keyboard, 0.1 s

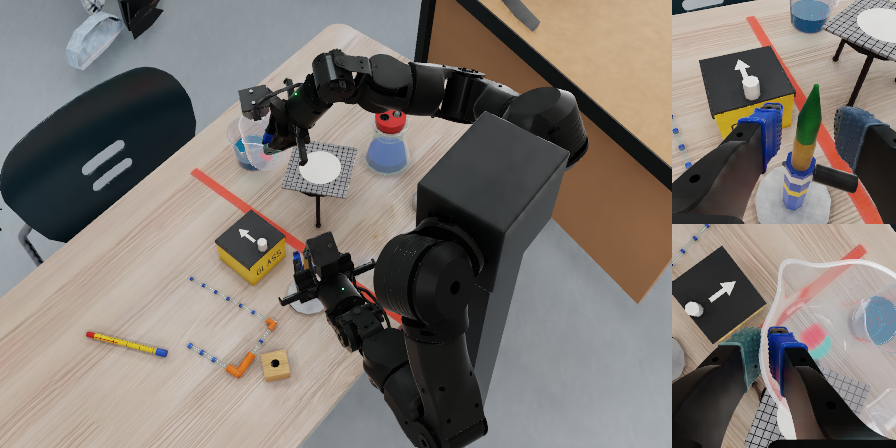R -107 957 807, -54 84 -1, -18 -10 98, 4. L -40 1051 651, -40 34 85, 90 -1 43, 31. Camera 1206, 1 83 56, 100 -1 0

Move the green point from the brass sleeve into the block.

R> a7 f7 w4 x4 L> x1
